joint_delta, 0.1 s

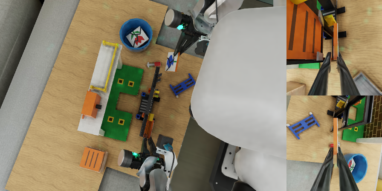R joints -52 -79 79 -28 7 24 2, 205 -153 139, 24 61 -75, 86 23 46, 6. L joints -33 52 -69 -13 -11 -14 11, 205 81 74, 32 -68 -66, -93 -10 -36, 11. Camera 202 130 955, 6 -17 -98, -94 -34 0

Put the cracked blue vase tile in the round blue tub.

R495494493494497487543494 L500500500500500500500501
